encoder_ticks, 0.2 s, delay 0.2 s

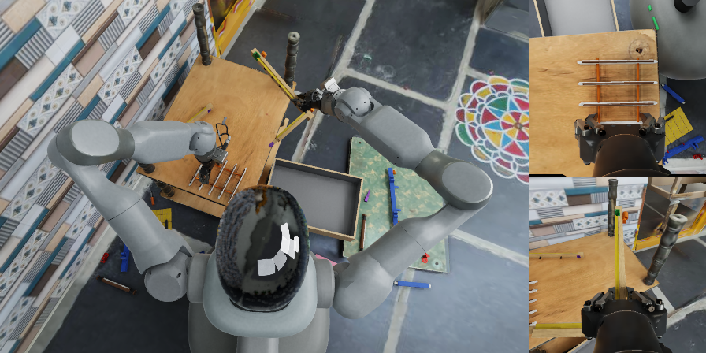R joints 61 48 -93 92 102 -32 -8, 640 -61 578, 51 53 -68, 75 -66 5, 20. L joints 108 55 -53 -111 -45 20 44, 395 224 383, 0 0 -100, -95 32 0, 85. Camera -41 0 1533, 36 2 -93, 9 -100 2
2741,2589,987,3096,3210,1687,1960,20,3273,2675,1446,784,1536,2274,2543,85

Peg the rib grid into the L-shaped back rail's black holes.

2759,2651,929,3113,3236,1711,1957,0,3267,2686,1457,784,1525,2266,2534,43
